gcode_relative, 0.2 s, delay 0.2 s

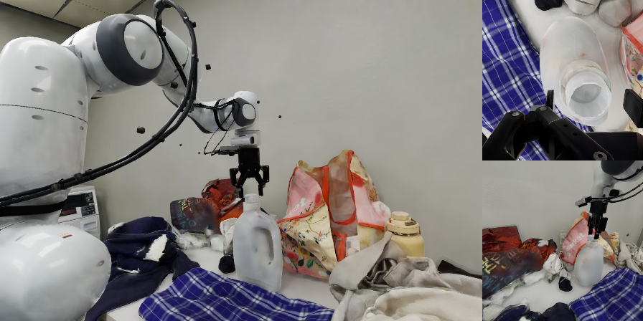R 607 63 298, 0 1 -100, 88 -47 0, 72. Camera -80 -424 445, 80 60 -3, 60 -80 -6

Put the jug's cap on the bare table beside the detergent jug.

G91 G1 X0.0 Y0.0 Z0.0 A0.0 B0.0 C0.0 S28.1
